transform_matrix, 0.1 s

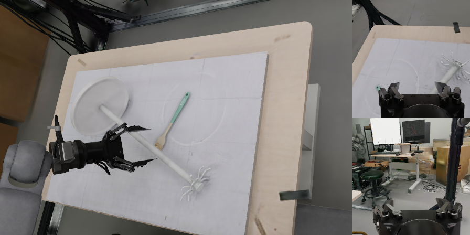R 419 -317 139, 93 27 -26, 28 -96 -1, 88. L 290 393 146, 34 -48 -81, -94 -26 -23, 76. Camera 153 -212 869, 23 58 -78, 16 -81 -56
right matrix: 0.257 0.277 0.926 0.419 0.060 -0.961 0.270 -0.317 0.964 -0.014 -0.264 0.139; gripper: 0.088
left matrix: 0.102 -0.937 0.335 0.290 -0.838 -0.262 -0.479 0.393 0.536 -0.232 -0.812 0.146; gripper: 0.076

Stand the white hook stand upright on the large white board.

left matrix: -0.076 -0.981 0.179 0.292 -0.895 -0.012 -0.446 0.415 0.439 -0.195 -0.877 0.148; gripper: 0.068
